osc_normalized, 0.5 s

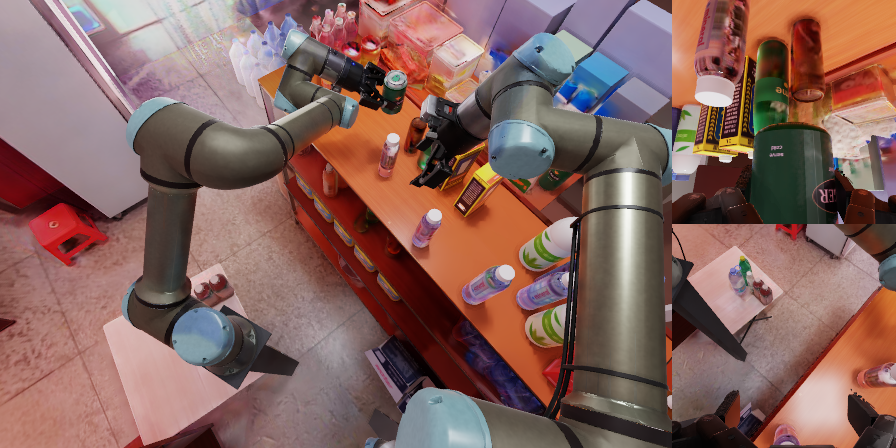R 511 64 1172, -11 36 -93, 95 30 0, 87. L 781 228 1050, 32 -85 -43, 93 36 0, 64. Camera 63 12 1793, 36 20 -91, 49 -87 0

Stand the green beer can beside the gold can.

[0.002, 0.000, 0.001, 0.000, 0.000, 0.000, -1.00, 0.432, -0.028, -0.659, 0.000, 0.000, 0.000, 0.44]
